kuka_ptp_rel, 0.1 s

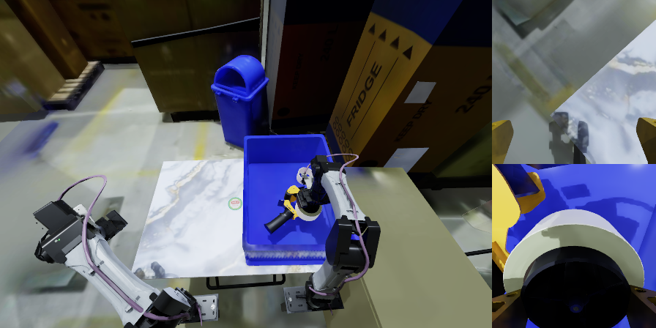R joints -8 100 87 -76 0 -13, 316 -278 137, 1 0 -100, 8 -100 0, 70. L joints 51 75 90 -74 2 3, 190 456 285, 35 38 -86, 74 -68 0, 94. Camera -47 16 889, 62 -4 -78, -7 -100 -1

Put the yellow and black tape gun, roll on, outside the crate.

R: PTP_REL {A1 -0.07, A2 -0.87, A3 1.92, A4 -1.20, A5 -0.11, A6 3.76}
R: GRIP(29.0)
